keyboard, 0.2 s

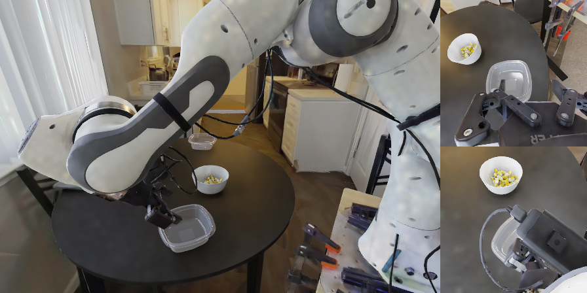R -115 379 456, 52 74 42, 40 23 -89, 87. Camera 578, 0 41 91, 100 -1 0

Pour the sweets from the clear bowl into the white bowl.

-
